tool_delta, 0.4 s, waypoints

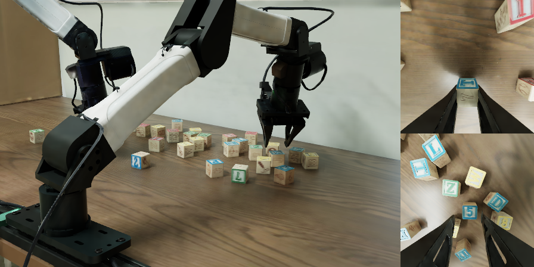R 174 283 1015, -5 96 27, 99 2 13, 46. L -221 305 1077, 13 98 16, 80 -1 -60, 30. Camera 341, 0 25 97, 100 -1 0

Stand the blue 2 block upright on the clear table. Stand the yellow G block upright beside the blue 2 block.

R502501506501502500499 L497501513501498500489
